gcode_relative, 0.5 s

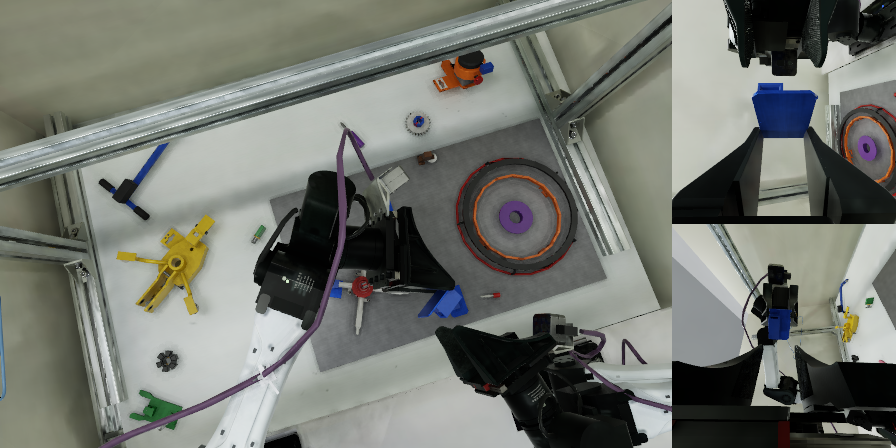R 162 -76 336, 96 27 8, 2 20 -98, 49. L 235 -74 337, -31 -91 -27, 2 27 -96, 35. Camera 233 70 956, 18 -5 -98, -28 -96 0

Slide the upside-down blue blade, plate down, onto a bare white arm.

T1 G91 G1 X1.4 Y-5.0 Z3.9 A2.8 B0.4 C0.1 S48.5
T2 G91 G1 X0.1 Y-0.1 Z0.4 A0.0 B0.0 C0.0 S0.0
